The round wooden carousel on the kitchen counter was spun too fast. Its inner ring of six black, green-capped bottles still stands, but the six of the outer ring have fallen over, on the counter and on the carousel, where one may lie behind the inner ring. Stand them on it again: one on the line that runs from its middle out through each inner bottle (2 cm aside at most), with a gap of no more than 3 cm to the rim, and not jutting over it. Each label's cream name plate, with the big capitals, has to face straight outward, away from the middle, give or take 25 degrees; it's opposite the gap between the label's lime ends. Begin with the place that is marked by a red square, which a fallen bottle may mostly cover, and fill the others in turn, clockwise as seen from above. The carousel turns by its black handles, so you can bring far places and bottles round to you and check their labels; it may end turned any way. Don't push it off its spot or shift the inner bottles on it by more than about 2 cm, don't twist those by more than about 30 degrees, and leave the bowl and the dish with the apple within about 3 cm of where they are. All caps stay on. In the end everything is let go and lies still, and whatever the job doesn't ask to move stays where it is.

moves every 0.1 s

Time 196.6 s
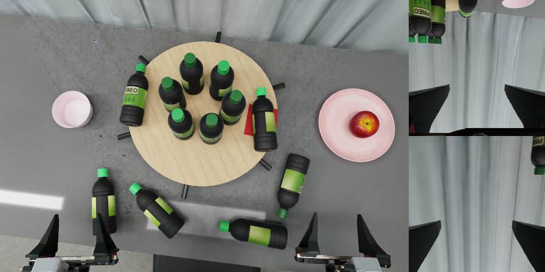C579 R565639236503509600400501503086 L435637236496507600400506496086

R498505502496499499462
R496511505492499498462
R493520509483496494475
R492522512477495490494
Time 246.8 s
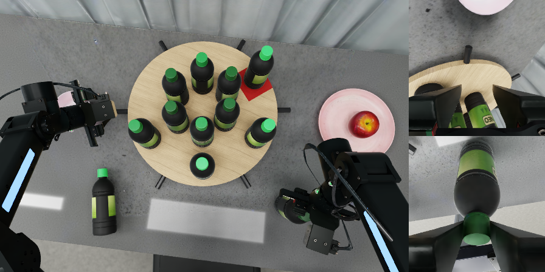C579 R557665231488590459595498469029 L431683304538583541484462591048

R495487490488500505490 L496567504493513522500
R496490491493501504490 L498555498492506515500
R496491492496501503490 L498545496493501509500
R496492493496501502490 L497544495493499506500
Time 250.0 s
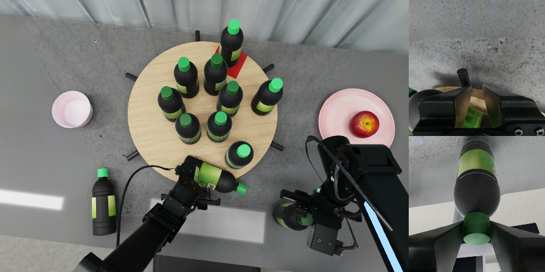C579 R556663229485586452595499469029 L497703245535590527406534508018

L504512490495490501500
L498513490496493503500
L491514491496495505500
L488514491496496506500
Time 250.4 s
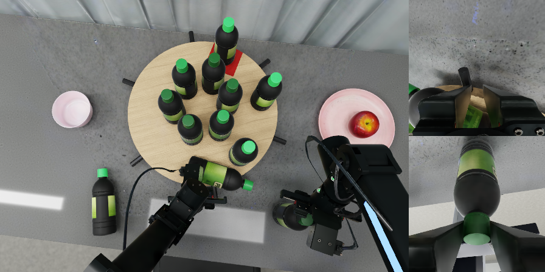C579 R556663229485586452595499469029 L501703245537588529408538502018

L487514490496497506500
L487514490496497506500
L487514491496498507500
L486514491496498507500
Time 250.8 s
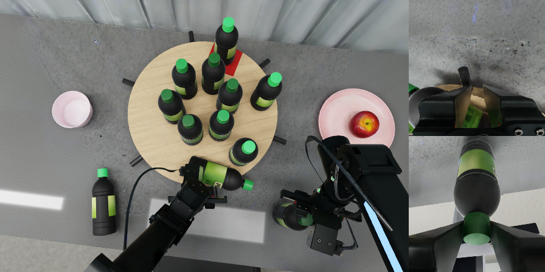C579 R556663229485586452595499469029 L501703246536588529407537501018

L487514490496498506500
L488512489496499505500
L488511488495499505500
L488511488495499505500
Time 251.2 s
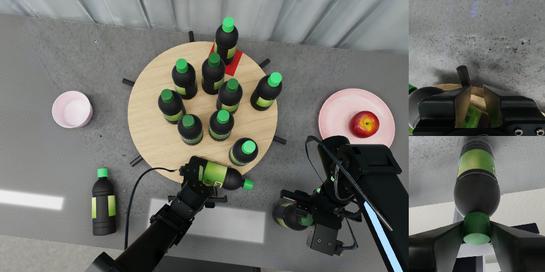C579 R556663229485586452595499469029 L501704246536588531407537501018

L489511488495499505500
L489510488495500505500
L489510488495500505500
L489510488495500504500
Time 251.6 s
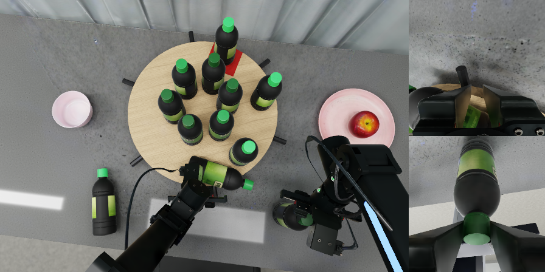C579 R556663229485586452595499469029 L500704247535588531407536501018

L490510488495500504500
L490509488495500504500
L490509488495500504500
L490509488495500504500
L491509488495500504500
L491509488494500504500
L491509488495500503500
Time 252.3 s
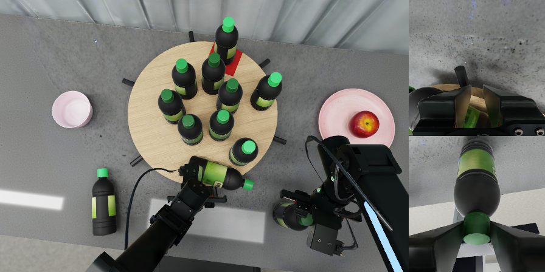C579 R556663229485586452595499469029 L500704246534589531407536501018

L491509488495500503500
L491509488495500503500
L491509488494500504500
L491509488494500504500
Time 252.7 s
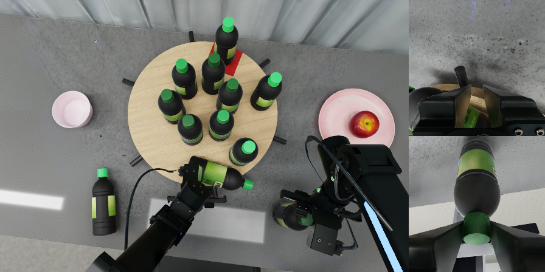C579 R556663229485586452595499469029 L500704246534589531407536501018

L491509488494500504500
L491509488495500503500
L492509488495500503500
R500503499501500499490 L491506488495500503500
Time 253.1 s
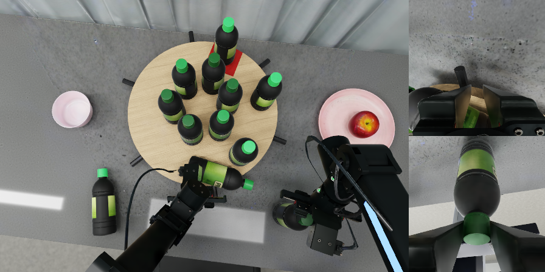C579 R556663229485586452595499469029 L500704246534589531407536500018

R499507498502500499490 L491503488494500503500
R500509499 L490498488494500503500
R500510500503501499490 L491494489495500503500
R501509501 L492489492498501502500
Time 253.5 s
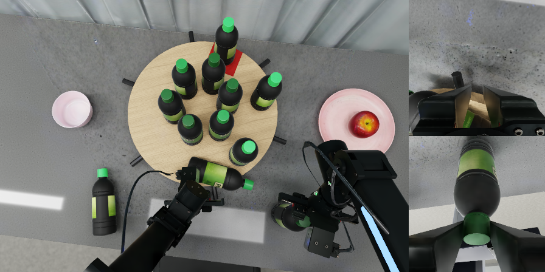C579 R555666228485587453595500469029 L497703242532591524406534498018

R501509501 L495484498
R501508502 L492484509506502503530
R501508501 L488487516509504505530
R501507501 L470487521513511510518
